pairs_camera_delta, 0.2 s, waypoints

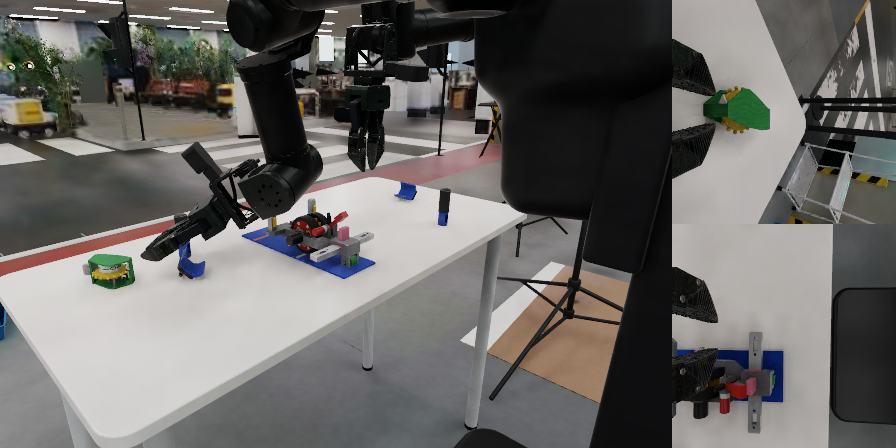R 64 -122 945, 0 94 34, -68 25 -70, 27. L -358 57 858, -86 49 11, -8 -35 94, 29. Camera 403, 0 -94 -34

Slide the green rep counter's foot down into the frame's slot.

R: position x=+0 y=+0 z=-1 rotation rx=-0.2 ry=-0.1 rz=-0.2 grip=+1 | L: position x=-16 y=+10 z=+3 rotation rx=+0.2 ry=+0.5 rz=-0.4 grip=+1
